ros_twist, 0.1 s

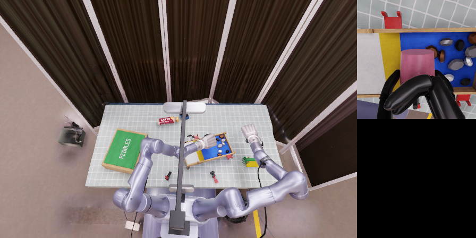R 438 -407 229, -4 17 -98, 98 20 0, 44, tips -32 91 115, -50 126 136, -43 80 79, -55 82 65, -70 76 55. L 418 -167 152, 2 -1 -100, 29 -96 2, 60, tips 30 85 123, 51 130 140, 44 69 83, 55 73 67, 70 70 57. Camera -106 -2 1348, 51 3 -86, 4 -100 -1

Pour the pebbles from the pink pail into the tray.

right_twist: {linear: {x: 0.000, y: 0.000, z: 0.000}, angular: {x: 0.00, y: 0.00, z: 0.00}}
right_gripper: {position: 0.050}
right_thumb: {thumb_x: 0.000, thumb_y: 0.000, thumb_z: 0.000}
right_index: {index_x: 0.000, index_y: 0.000, index_z: 0.000}
right_middle: {middle_x: 0.000, middle_y: 0.000, middle_z: 0.000}
right_ring: {ring_x: 0.000, ring_y: 0.000, ring_z: 0.000}
right_little: {little_x: 0.000, little_y: 0.000, little_z: 0.000}
left_twist: {linear: {x: -0.001, y: -0.007, z: -0.007}, angular: {x: 0.17, y: -0.57, z: -0.29}}
left_gripper: {position: 0.025}
left_thumb: {thumb_x: 0.000, thumb_y: 0.000, thumb_z: 0.000}
left_index: {index_x: 0.000, index_y: 0.000, index_z: 0.000}
left_middle: {middle_x: 0.000, middle_y: 0.000, middle_z: 0.000}
left_ring: {ring_x: 0.000, ring_y: 0.000, ring_z: 0.000}
left_little: {little_x: 0.000, little_y: 0.000, little_z: 0.000}
